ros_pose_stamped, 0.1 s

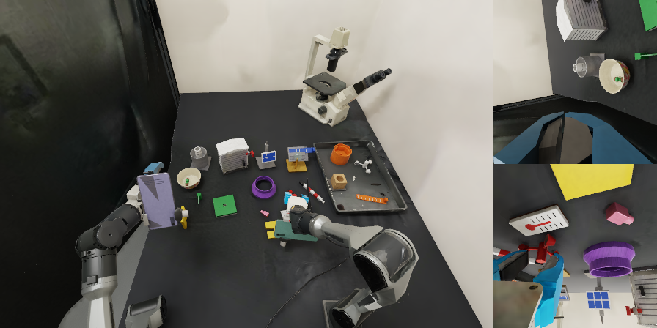R 423 -199 34, 69 -16 -71, 22 98 0, 42. L 330 258 268, 87 -16 -47, -47 8 -88, 48. Camera -112 -6 858, 66 1 -75, 1 -100 -1
right_pose: {position: {x: 0.4229, y: -0.1989, z: 0.0344}, orientation: {x: 0.103, y: 0.918, z: -0.042, w: 0.381}}
right_gripper: {position: 0.0421}
left_pose: {position: {x: 0.3303, y: 0.2578, z: 0.2681}, orientation: {x: -0.552, y: 0.657, z: -0.397, w: 0.327}}
left_gripper: {position: 0.0483}

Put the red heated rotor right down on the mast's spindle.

right_gripper: {position: 0.0330}
left_pose: {position: {x: 0.3303, y: 0.2578, z: 0.2681}, orientation: {x: -0.552, y: 0.657, z: -0.397, w: 0.326}}
left_gripper: {position: 0.0488}
